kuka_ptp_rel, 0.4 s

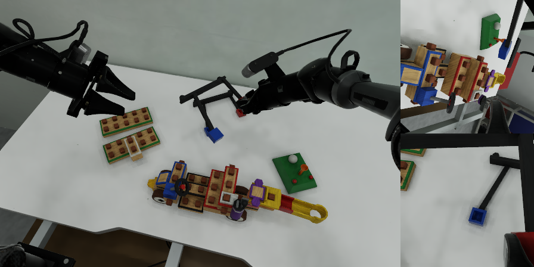R joints 19 125 -86 55 34 -74, 462 -46 175, 34 59 -73, 79 -60 -12, 26. L joints 14 89 -56 -56 69 13, 309 191 285, 20 -75 -62, 31 -56 77, 38. Camera 21 -22 643, 56 12 -82, 21 -98 0

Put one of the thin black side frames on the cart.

R: PTP_REL {A1 -1.90, A2 -7.11, A3 9.91, A4 8.27, A5 8.59, A6 -14.10}
R: GRIP(0.0)
L: PTP_REL {A1 -6.96, A2 0.53, A3 3.98, A4 -10.75, A5 -3.01, A6 9.71}
L: GRIP(38.4)
